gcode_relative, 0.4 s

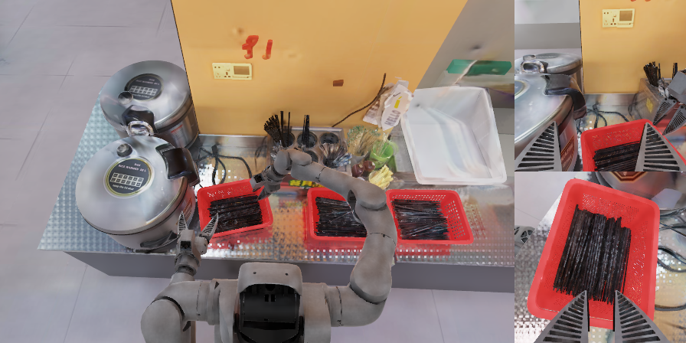R 526 50 195, 0 36 -93, 89 42 16, 35. L 341 258 380, 93 -1 -36, -1 -100 -2, 119. Camera -102 16 1478, 50 3 -86, 4 -100 -1

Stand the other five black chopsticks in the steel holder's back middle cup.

T1 G91 G1 X-14.5 Y26.6 Z-42.8 A5.3 B7.9 C-6.3 S35.7
